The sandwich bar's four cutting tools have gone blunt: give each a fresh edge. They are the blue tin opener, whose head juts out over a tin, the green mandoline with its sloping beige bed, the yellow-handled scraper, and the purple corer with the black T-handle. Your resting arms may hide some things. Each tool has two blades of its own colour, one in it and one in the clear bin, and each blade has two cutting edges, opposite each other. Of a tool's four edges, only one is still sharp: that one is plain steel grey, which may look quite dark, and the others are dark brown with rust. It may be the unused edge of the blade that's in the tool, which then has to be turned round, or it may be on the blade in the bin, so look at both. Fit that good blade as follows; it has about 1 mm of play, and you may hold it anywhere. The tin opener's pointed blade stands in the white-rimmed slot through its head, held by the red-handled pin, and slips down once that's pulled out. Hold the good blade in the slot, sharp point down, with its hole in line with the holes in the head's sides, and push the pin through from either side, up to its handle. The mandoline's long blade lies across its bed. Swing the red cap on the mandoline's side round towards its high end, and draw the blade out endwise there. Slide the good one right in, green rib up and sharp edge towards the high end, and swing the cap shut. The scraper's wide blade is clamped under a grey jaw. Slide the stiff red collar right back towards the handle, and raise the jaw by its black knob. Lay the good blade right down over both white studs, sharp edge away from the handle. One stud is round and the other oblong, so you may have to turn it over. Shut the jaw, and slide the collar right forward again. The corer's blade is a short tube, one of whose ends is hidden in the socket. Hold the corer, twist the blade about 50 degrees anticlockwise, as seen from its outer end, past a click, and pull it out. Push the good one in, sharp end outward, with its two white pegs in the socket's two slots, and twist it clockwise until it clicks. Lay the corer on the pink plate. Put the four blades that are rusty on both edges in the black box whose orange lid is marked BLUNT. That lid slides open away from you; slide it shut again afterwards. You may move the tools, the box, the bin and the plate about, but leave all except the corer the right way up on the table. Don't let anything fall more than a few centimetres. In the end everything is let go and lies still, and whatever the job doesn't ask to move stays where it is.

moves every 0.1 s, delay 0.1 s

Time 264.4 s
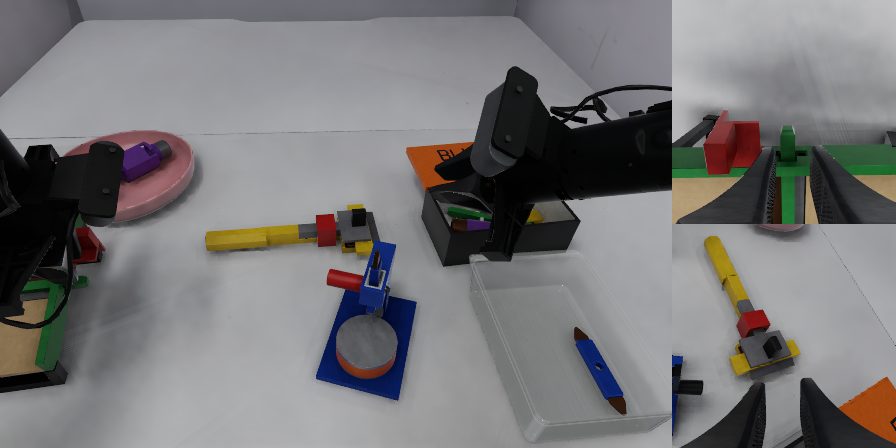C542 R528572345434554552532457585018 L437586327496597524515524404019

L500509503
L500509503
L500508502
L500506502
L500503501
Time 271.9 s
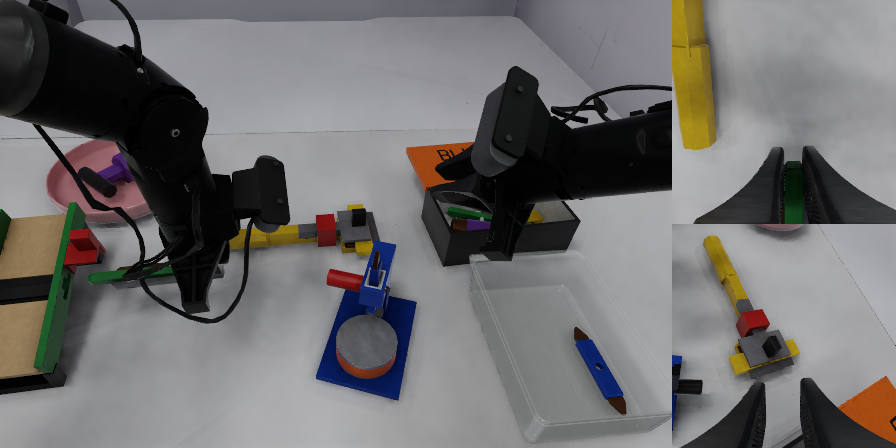C542 R529572345435554553533457584018 L470594335498597525515525404010

R535496515501511500500 L515495508501487495491
R525496510501507500500 L509493510501482493491
R513496505501504500500 L505493511501479491491
R491497496501497500517 L503493511501478490491
R476498490501493500517 L502493511501477490491
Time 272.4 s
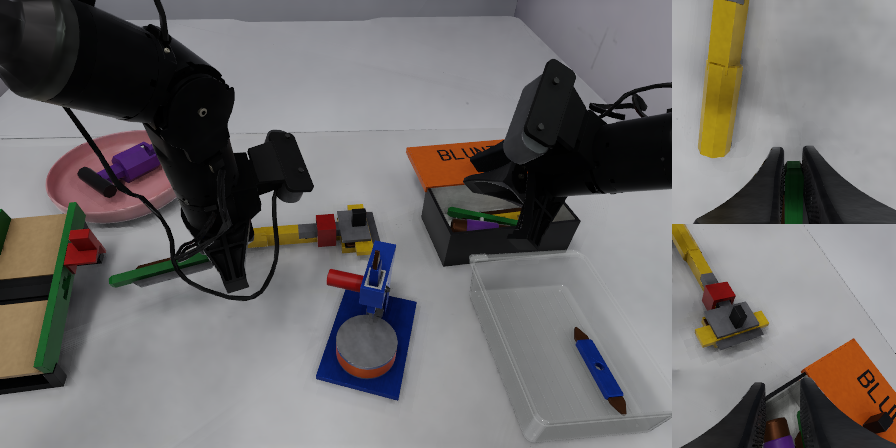C542 R538572349440554559541457581022 L475591339499596527535526410010

R469498487500491500509 L502493512501476489491
R468499486500490500500 L502493512500476489491
R480499491500494500500 L503494512500476489491
R491499496 L503494511500477489491
R497500499 L503494511500477489491
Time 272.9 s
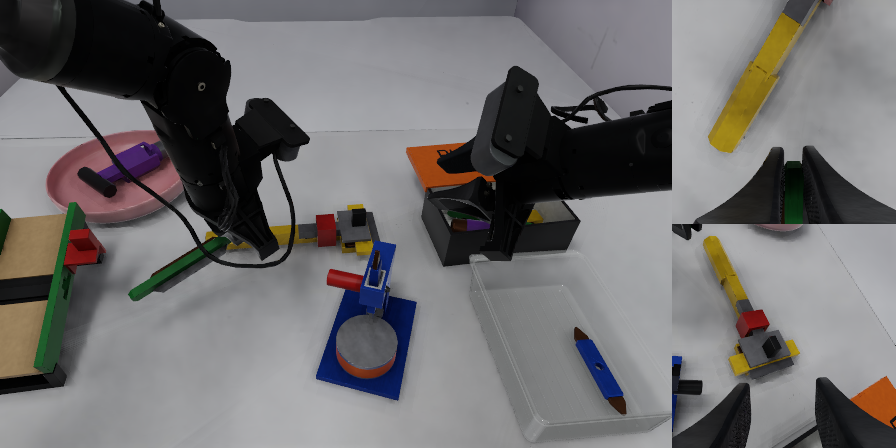C542 R528572345434554552532457585035 L476588344503595530564521426010

L503494511500477489491
L504494511499477489491
L504494511499476488491
L504494510499477488491
L504495510499477488491
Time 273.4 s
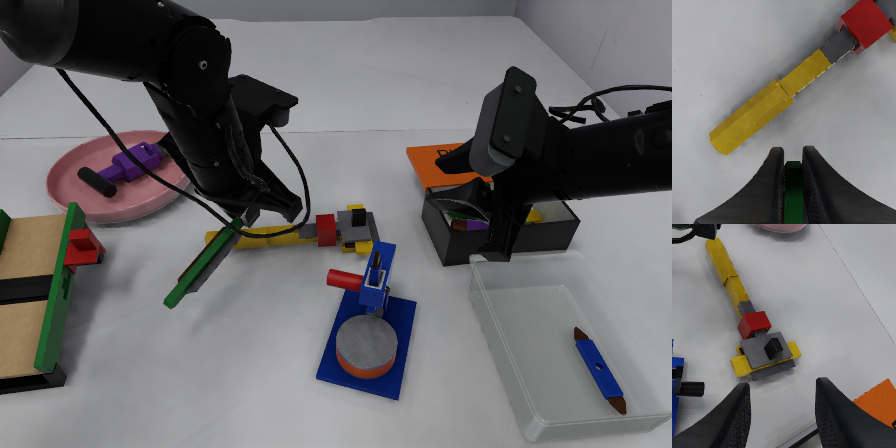C542 R528572345434554552532457585035 L478586348506595532586511450010

L504495511499477488491
L505495511499477488491
L505494511499477488491
L505494511498477488491
L505495511498477488491
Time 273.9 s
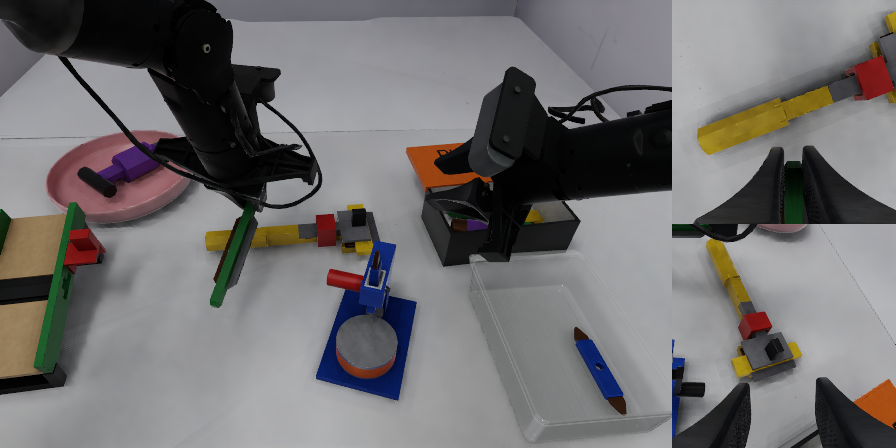C542 R528572344434554552532457585035 L480583352510594534598498479010

L505495510498477488491
L506496509498477487491
L506496509497477487491
L506496510497478487491
L507495510497478487491
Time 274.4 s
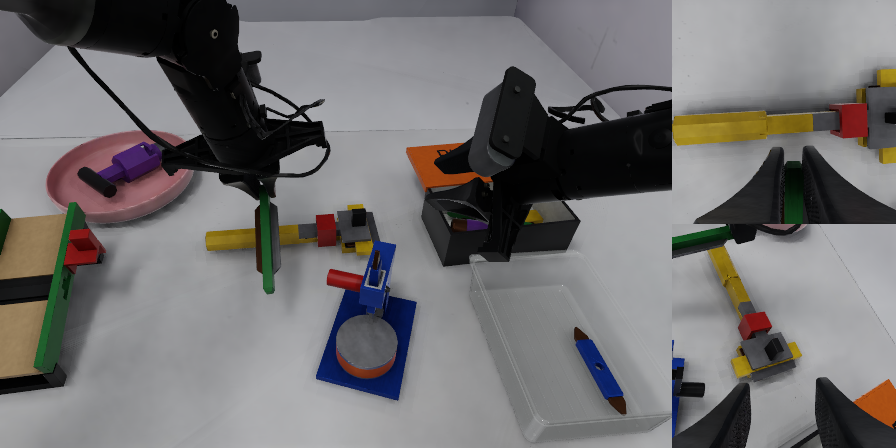C542 R528572345434554552532457585035 L483582355513593535599484507010

L506496509497478487491
L506497509497478487491
L507497508496478487491
L508497509496478487491
L510497508496478487491
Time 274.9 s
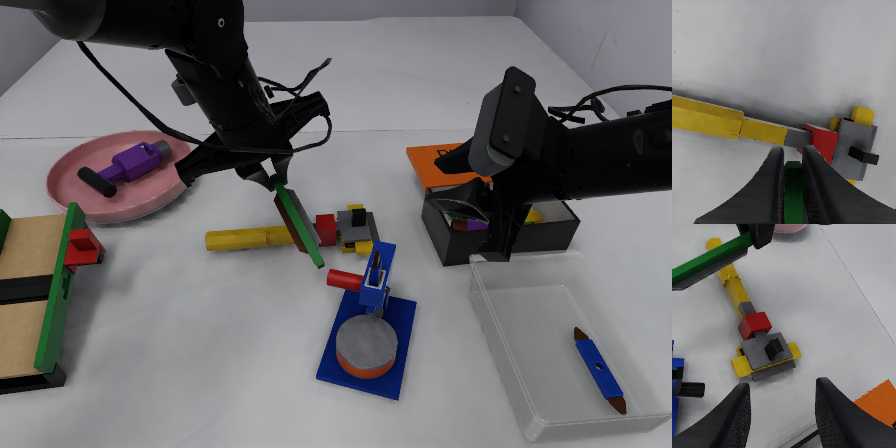C542 R528572345434554552532457585035 L486581359517592536587469539010

L510498507496478487491
L511498506495479487491
L512498505495479487491
L513499505494479487491
L513500504494480488491
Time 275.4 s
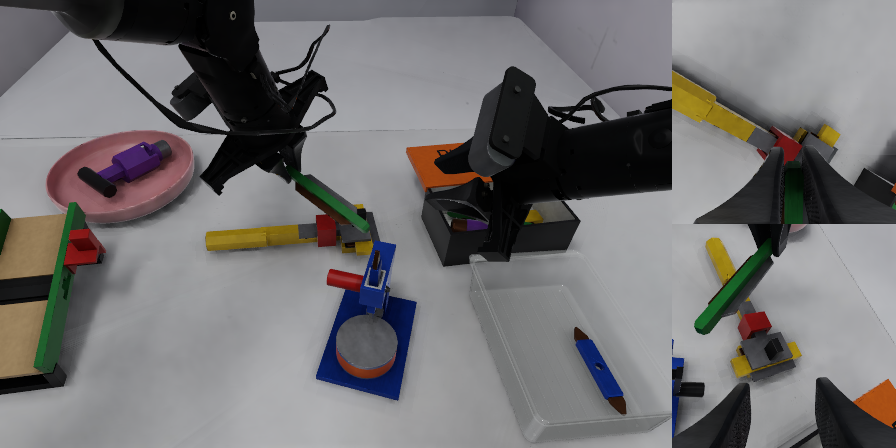C542 R528572345434554552532457585035 L489580362520591537565459564010

L509500503496486491491
L508501501497488492491
L509501501497489493491
L510501502497489492491
L511501502497489492491
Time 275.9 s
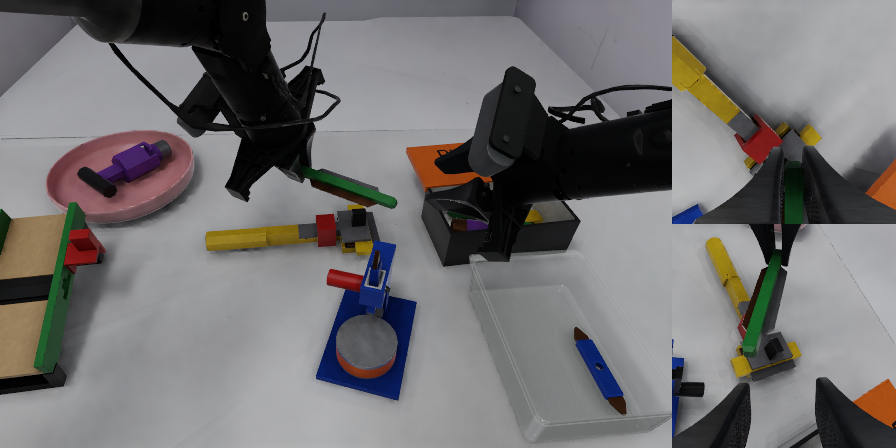C542 R528572345434554552532457585035 L492581362522591536546458578010

L511501502496489492491
L509500502498492494491
L506500501499496496491
L503499500
L502499501
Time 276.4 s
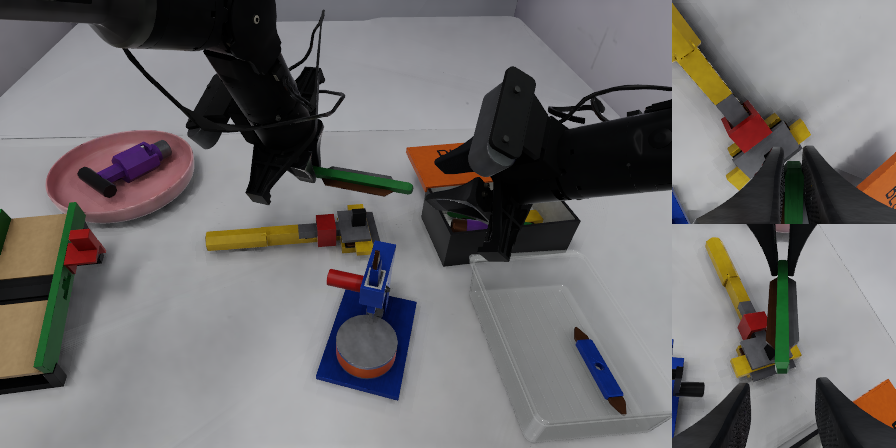C542 R528572345434554552532457585035 L494582363524590536534458584010

L502499501
hold
hold
hold
hold
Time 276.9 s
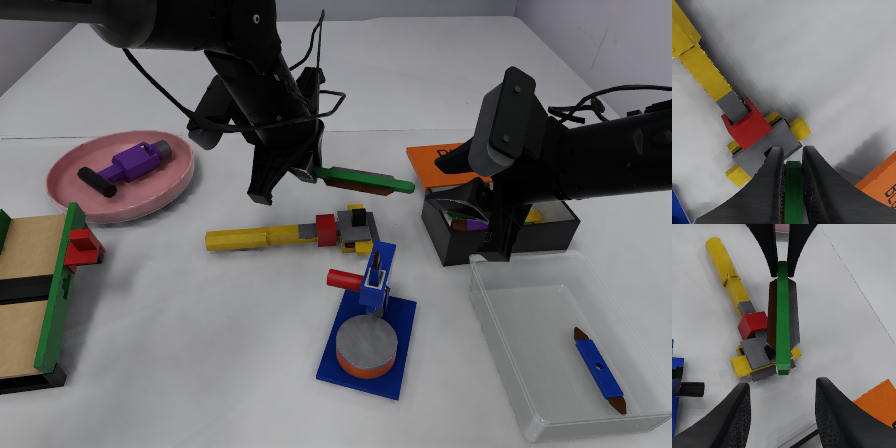C542 R528572345434554552532457585035 L495582363524590535533458584010

hold
hold
hold
hold
R496502504
R492505507
